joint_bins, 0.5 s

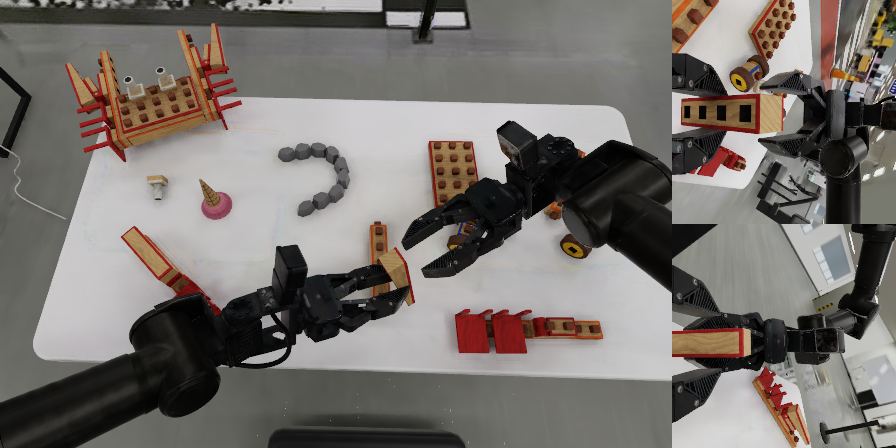R joints -59 -31 76 -59 -53 -1 89, 401 -33 174, -50 83 -25, 85 41 -34, 53. L joints 145 122 102 -109 63 -8 -14, 370 -7 127, 34 -91 -25, -84 -41 35, 31. Camera 213 86 740, 39 1 -92, 2 -100 0

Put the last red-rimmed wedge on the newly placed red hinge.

134 132 129 130 123 124 125 128 128 128 128 128 128 128 128 0
